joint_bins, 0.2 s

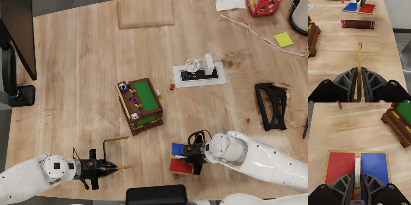R joints -30 -9 1 -135 37 37 28, 249 -123 93, 10 49 -87, 98 -18 1, 8. L joints 131 16 -79 -121 -44 -16 -23, 228 154 74, 7 -76 -64, -100 -8 -1, 6. Camera 16 -1 1169, 40 -2 -91, -7 -100 -1

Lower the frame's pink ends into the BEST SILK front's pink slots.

128 116 129 129 134 137 120 0 183 147 61 122 121 140 131 0
